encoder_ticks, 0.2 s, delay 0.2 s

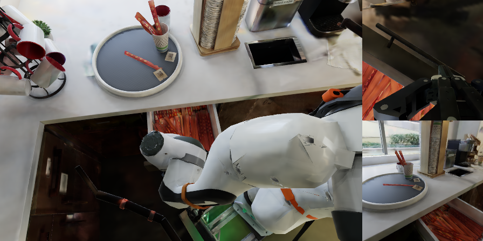R joints 13 -9 29 -161 3 143 34, 245 205 -11, -14 -13 -98, -7 99 -12, 0. Camera 115 271 817, 35 -22 -91, -55 -84 -1
2197,1951,2375,211,2079,3673,2440,0

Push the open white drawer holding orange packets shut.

2150,2101,2352,251,1928,3771,2541,0
